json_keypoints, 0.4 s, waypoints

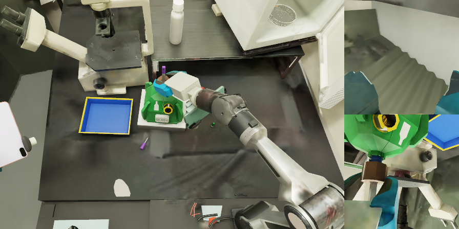R 441 -48 218, 66 46 -59, -58 81 -1, 37. L 300 474 170, 48 30 -82, -83 -12 -54, 25. Camera -2 10 846, 45 -10 -89, -12 -99 5
{"right": {"points": [362.4, -103.2, 289.1, 458.0, -70.9, 218.2, 424.5, -24.2, 217.5]}, "left": {"points": [242.2, 437.2, 268.1, 281.4, 470.9, 157.5, 319.2, 476.3, 181.8]}}

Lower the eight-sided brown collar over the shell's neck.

{"right": {"points": [362.0, -103.6, 285.0, 455.0, -68.8, 212.9, 425.1, -27.2, 212.6]}, "left": {"points": [242.2, 437.1, 268.1, 281.3, 470.7, 157.4, 319.3, 476.2, 181.8]}}
